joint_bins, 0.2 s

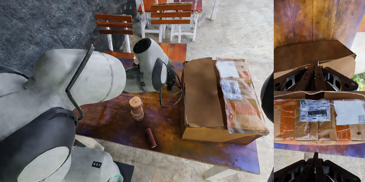R joints 39 20 -66 -115 37 107 -139, 517 -413 231, -4 36 -93, 100 10 0, 0. L joints 7 -7 -37 -143 -38 158 -91, 472 10 233, 28 -33 -90, 96 9 26, 0. Camera -19 -7 896, 51 25 -82, 24 -96 -14

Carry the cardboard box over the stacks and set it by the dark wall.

124 133 137 122 136 137 124 0 128 144 124 128 132 144 126 0
